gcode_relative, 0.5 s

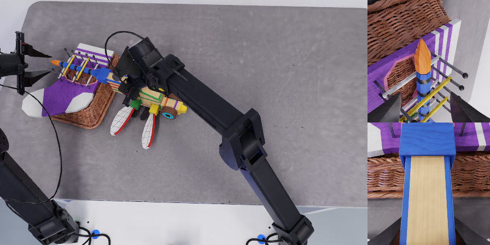R 422 181 95, 20 67 -72, 96 -29 -1, 31. L 457 402 144, 50 -57 -65, 70 -18 69, 42. Camera -12 -14 824, 39 1 -92, 3 -100 0

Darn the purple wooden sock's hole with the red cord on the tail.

T1 G91 G1 X-0.3 Y0.0 Z-0.4 A-0.1 B0.1 C0.0 S15.9
T2 G91 G1 X7.7 Y8.8 Z-4.8 A1.2 B-0.7 C0.8 S39.9
